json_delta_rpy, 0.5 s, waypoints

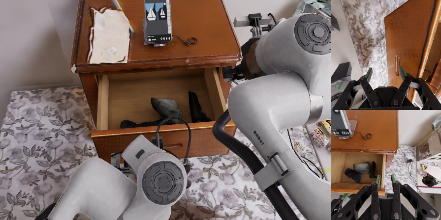R 421 -189 537, 53 9 -84, 16 -99 -1, 40. L 257 25 367, 51 4 -86, 86 4 51, 90. Camera -118 15 1123, 60 -1 -80, -2 -100 0

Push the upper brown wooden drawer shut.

{"right": {"position": {"x": 1.5, "y": -1.9, "z": 2.0}, "rotation": {"roll": -0.3, "pitch": -0.4, "yaw": -0.5}, "grip": 0.43}, "left": {"position": {"x": 2.4, "y": -8.2, "z": -4.0}, "rotation": {"roll": -0.7, "pitch": 0.9, "yaw": 1.4}, "grip": 1.00}}
